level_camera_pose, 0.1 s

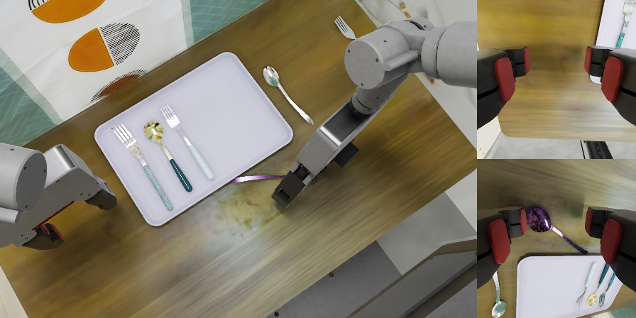R 135 993 206, -22 95 -22, -68 -31 -66, 106. L -310 924 116, 0 100 0, 83 0 56, 106. Camera 1032, 0 97 25, 100 0 0
R534748301478595478432469434106 L423731279500600500583500556106

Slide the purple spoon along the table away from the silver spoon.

R534743302478595478432469434106
